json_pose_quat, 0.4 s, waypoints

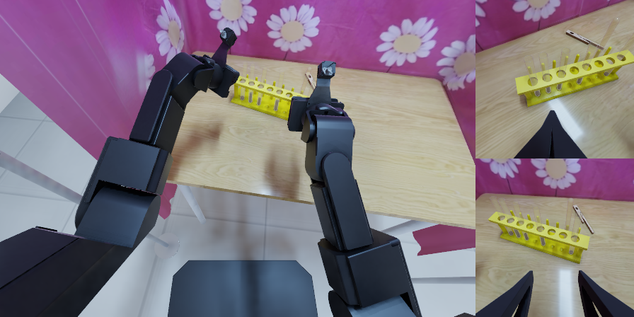R 587 -142 189, 86 -5 -51, -7 -100 0, 50. L 703 34 170, 59 -54 -60, -68 -74 -1, 0. Base. Camera 218 24 566, 50 0 -86, 0 -100 0
{"right": {"position": [0.587, -0.142, 0.189], "rotation": [0.015, 0.867, -0.030, 0.497], "gripper": 0.050}, "left": {"position": [0.703, 0.034, 0.170], "rotation": [0.160, 0.833, -0.325, 0.418], "gripper": 0.000}, "base": [0.000, 0.000, 0.000]}

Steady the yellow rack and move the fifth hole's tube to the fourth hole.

{"right": {"position": [0.587, -0.141, 0.189], "gripper": 0.049}, "left": {"position": [0.702, 0.034, 0.170]}, "base": [0.019, 0.007, 0.004]}
